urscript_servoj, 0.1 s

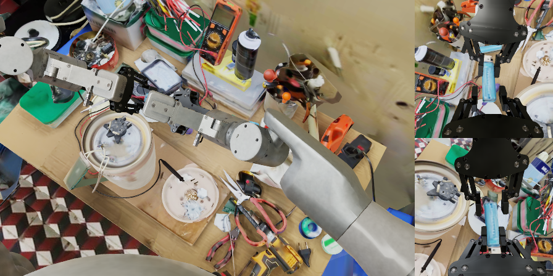R joints 76 4 -93 -81 39 17 17, 396 281 281, 13 85 -50, 87 14 47, 17. L joints -94 102 104 -110 -33 -7 -50, 381 326 291, 48 -60 -64, -87 -22 -45, 31. Camera 126 11 937, 35 23 -91, 55 -84 0
servoj([1.3222, 0.0741, -1.6253, -1.4147, 0.6752, 0.3048, 0.3005]) # right
rq_move(191) # right
servoj([-1.6339, 1.7880, 1.8176, -1.9114, -0.5788, -0.1203, -0.8667]) # left
rq_move(140) # left

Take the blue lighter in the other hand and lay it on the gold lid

servoj([1.3234, 0.0733, -1.6233, -1.4117, 0.6766, 0.3038, 0.3030]) # right
rq_move(217) # right
rq_move(137) # left
